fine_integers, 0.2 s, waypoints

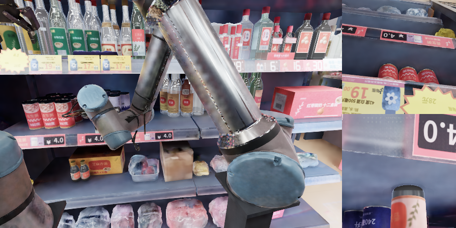R 439 148 -228, 88 6 -47, -6 100 0, 74. L 372 367 66, 45 2 -89, -2 100 2, 88. Camera -330 35 30, 91 -24 -33, -25 -97 0
43906,14837,-22831,-643,20564,387,7365,37237,36688,6582,-160,26777,301,8760

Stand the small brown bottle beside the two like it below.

48347,15539,-25201,-632,20568,394,6961,37238,36688,6584,-160,26776,301,8760
